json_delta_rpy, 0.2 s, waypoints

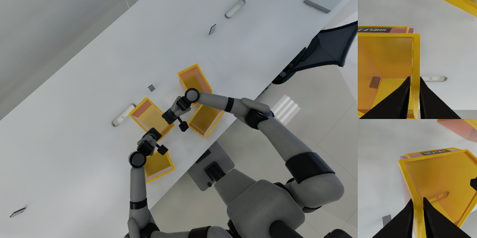R 488 75 183, 6 42 -91, -15 90 41, 14. L 468 206 183, 26 4 -96, -17 99 0, 13. Camera 378 74 965, 9 -7 -99, -58 -81 0

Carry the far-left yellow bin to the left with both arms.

{"right": {"position": {"x": -8.5, "y": 56.5, "z": -1.5}, "rotation": {"roll": -0.3, "pitch": 0.2, "yaw": -6.5}, "grip": 0.00}, "left": {"position": {"x": 7.5, "y": 58.3, "z": -0.9}, "rotation": {"roll": 0.0, "pitch": 0.0, "yaw": -6.5}, "grip": 0.00}}
